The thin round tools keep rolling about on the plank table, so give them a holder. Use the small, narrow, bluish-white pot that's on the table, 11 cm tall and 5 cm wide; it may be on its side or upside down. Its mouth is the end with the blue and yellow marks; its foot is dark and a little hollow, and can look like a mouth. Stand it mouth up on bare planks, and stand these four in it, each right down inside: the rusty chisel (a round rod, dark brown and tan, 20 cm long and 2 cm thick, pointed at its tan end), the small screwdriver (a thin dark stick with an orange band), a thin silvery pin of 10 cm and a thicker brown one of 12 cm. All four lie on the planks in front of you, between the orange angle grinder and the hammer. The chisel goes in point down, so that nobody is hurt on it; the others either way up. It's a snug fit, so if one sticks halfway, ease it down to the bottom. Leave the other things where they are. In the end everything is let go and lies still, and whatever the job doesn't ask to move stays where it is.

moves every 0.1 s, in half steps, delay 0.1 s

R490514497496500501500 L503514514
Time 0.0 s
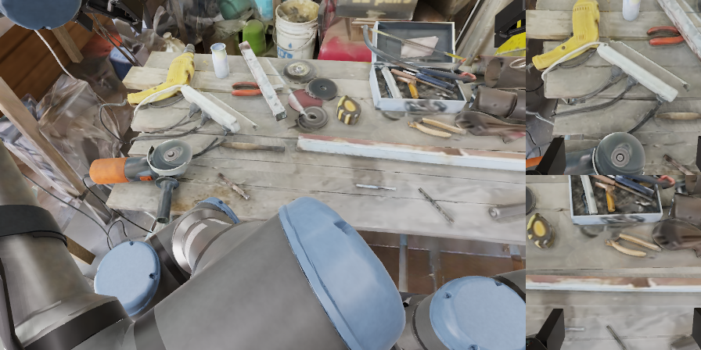C557 R600584362507588546599500485088 L429579384504586550599502488088

R483528494492500501500 L505528526504500499500
R460562485484500502500 L514560555507500495500
R446584480480500503500 L519580574509498495500
R431606474474500505500 L524600593509498495500
R431608474472500504500 L523604596509498497500
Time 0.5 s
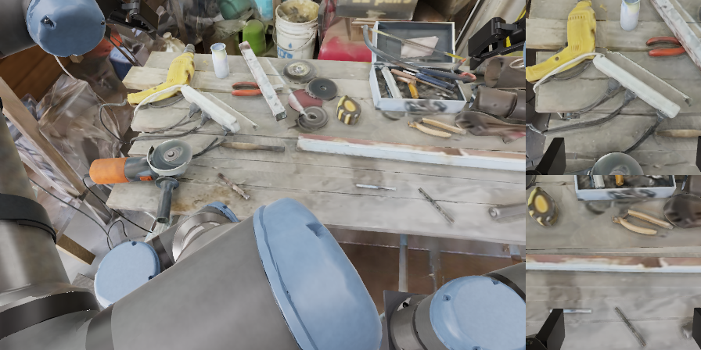C557 R592595359506593537599500485088 L431590395506584554599501488088

R428612473470500505500 L523606596512500498500
R428612473472500504500 L525606595512500498500
R428608473472500504500 L525606595512500498500
R432604476474500503500 L525606597510498498500
R449578483480500503500 L523604598510498498500
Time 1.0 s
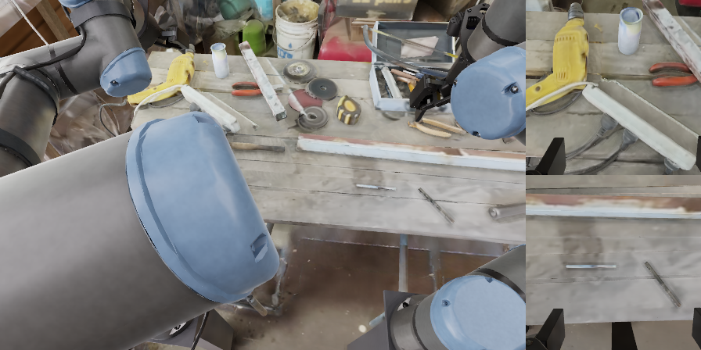C557 R574622353502599513599500485088 L437616419507578562599500489088

R465556487486500503500 L523604598510498498500
R485524495494500500500 L525596602512500498500
R493512498 L527590607513498500500
L528578616515498499500
L530572621515498499500
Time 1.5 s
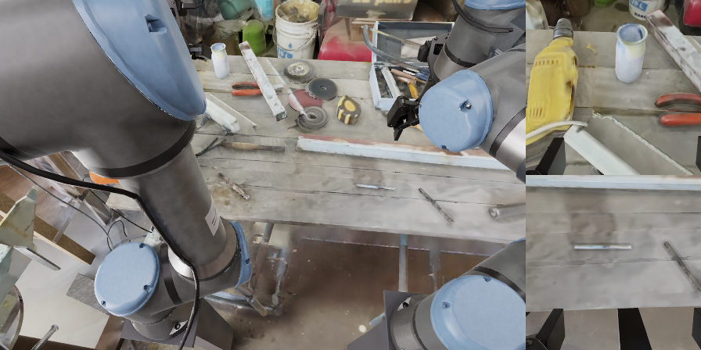C557 R570629351502600507599499485088 L442636441507572569600500490088

L529566619514500497500
L529564617512500498500
L522550588510498498500
L517536562506498500500
L508516527
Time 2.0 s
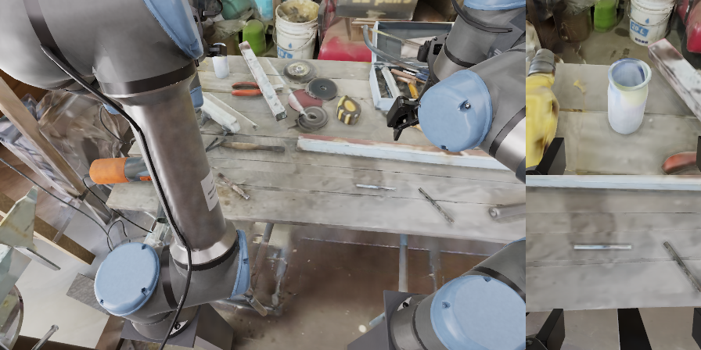C557 R570629351502600507599499485088 L448650465507565575600500491088

L503506514
hold
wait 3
L503514514
L504526528
L511550558
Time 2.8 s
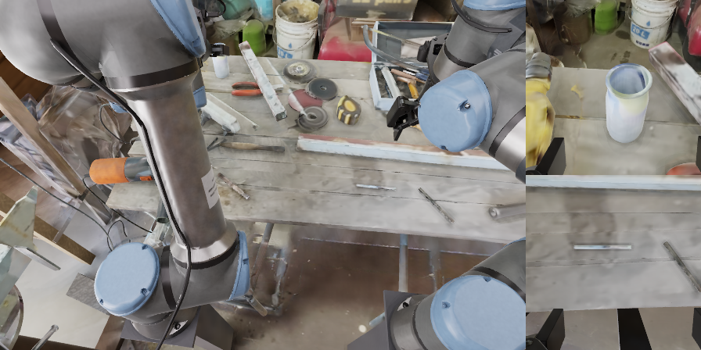C557 R570629351502600507599499485088 L449653470506565576600500491088

L514566578
L514574589
L510570584
L507556566
L506546551
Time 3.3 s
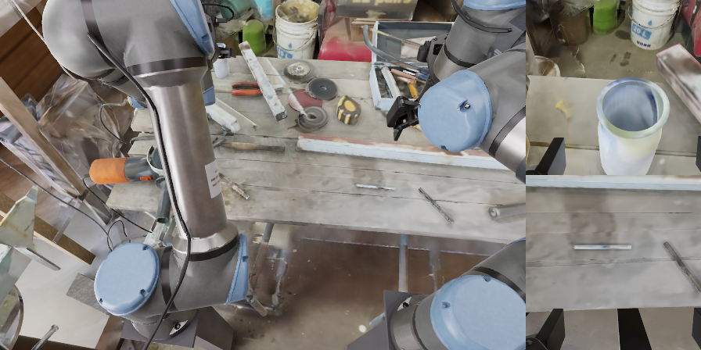C557 R570629351502600507599499485088 L451667486506565576600500491088

L502526529
L501516519
L500506506
L501504504
hold
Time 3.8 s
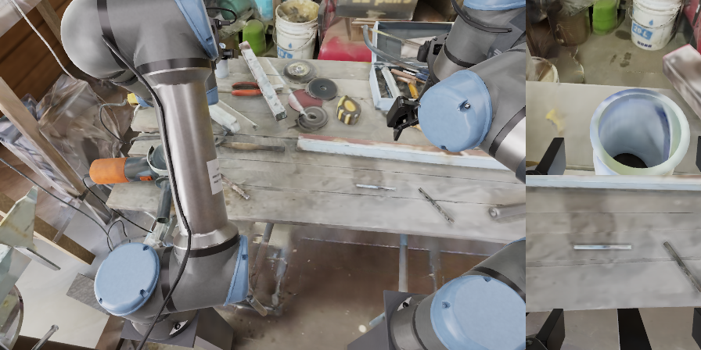C557 R570629351502600507599499485088 L452672492506565576600500491088

hold
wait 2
R501508502503490501460 L499500498502502499460
R501516504504480500460 L499500496502502499460
R505536507513458500460 L499500496500500500460
R505548509517442500460 L499500498500500500460
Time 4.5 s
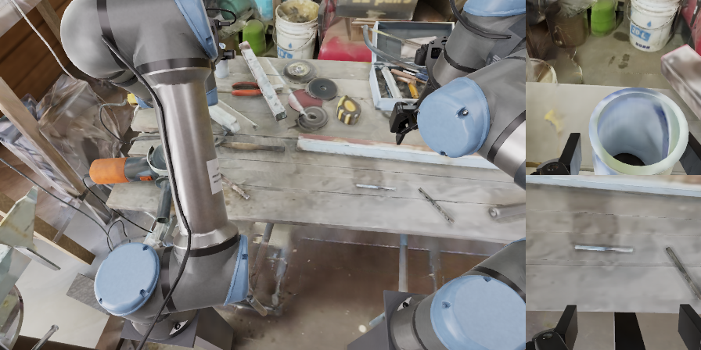C557 R570632352501600510600500496057 L452672491507564576600500491053

R506562511520428503474 L499498498500500500460
R505562513521426505483 L499498498500500500460
R507564512521426509493 L499488498500500500460
R507564512521426509500 L499476498
R506564511518426513500 L508438488
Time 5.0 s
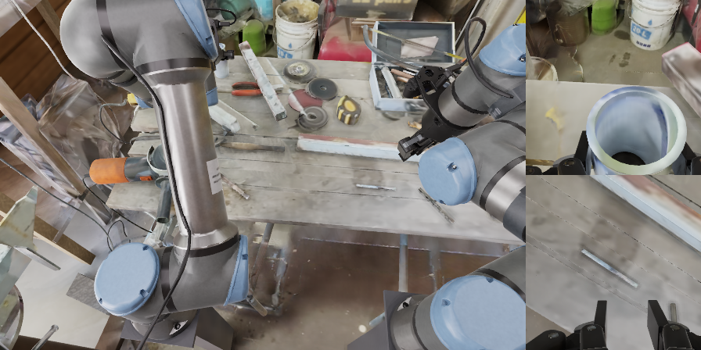C557 R572647355486596523585500552031 L452671491507565576600500491054

R504564511516424513500 L514406480
R504564511514424516500 L531394452
R504566511513426519500 L542402435
R505562509510430520500 L561436405500498500490
R505560509507432519500 L569462391502496499490
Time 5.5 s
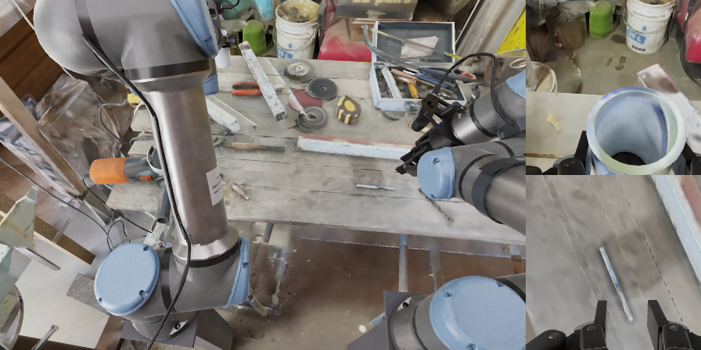C557 R572660357463591519546500589031 L457653481507565576600500491054

R503542509506448515500 L578488377502494499490
R502532506504462511500 L578490377502494499490
R501512504502484506500 L578494377
R501504502501492502500 L578494377502496499490
L578494375503494501490
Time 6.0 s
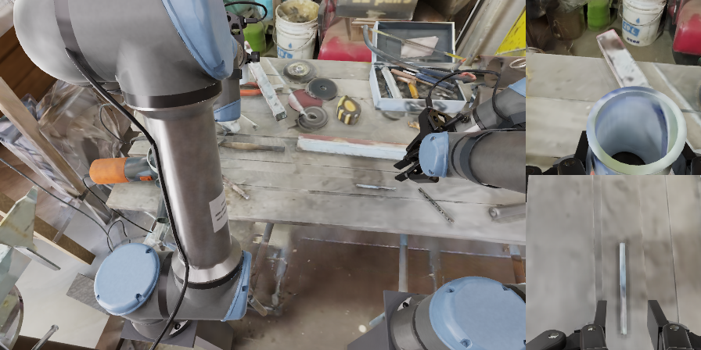C557 R573668358450586508515500599031 L475651454504565576600500495054

L579492375503494501490
L578494375500494500490
L578494377
L578494375502496499490
L578494375502496499490
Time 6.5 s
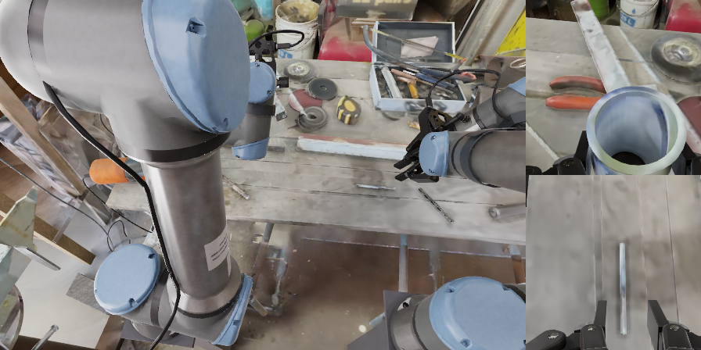C557 R573668358450586508515500599031 L494651422500565576600500499054

L578494375502494499490
L578496375
L578502375502494499490
L578506377
L576526382
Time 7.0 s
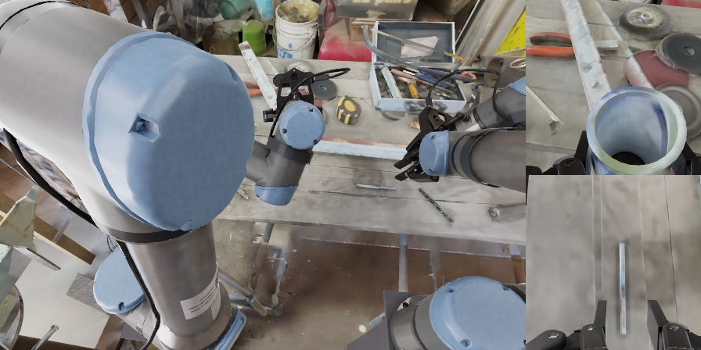C557 R573668358450586508515500599031 L512651394497564577600500504054

L573544386
L565562393
L561566401
L543564431
L530558455
